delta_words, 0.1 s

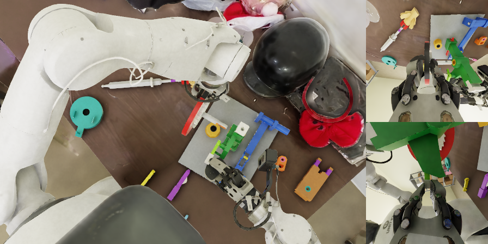R 71 1074 90, -70 9 71, -11 96 -24, 13. L 61 1071 264, -5 100 -7, 86 0 -52, 13. Camera 1264, 0 98 17, 100 0 0

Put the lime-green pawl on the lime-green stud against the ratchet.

R right 4 near 1 tipaway 0 close 13 L right 0 tipaway 0 close 13
